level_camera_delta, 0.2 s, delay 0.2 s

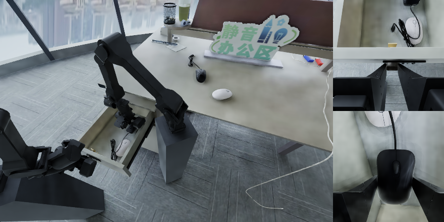R -188 663 421, 18 98 -8, -83 20 52, 54. L -359 603 208, 18 87 45, 93 0 -36, 16. Camera 471, 0 78 63, 100 0 0

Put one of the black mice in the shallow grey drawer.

R500503501500500499485 L500500500500500500484
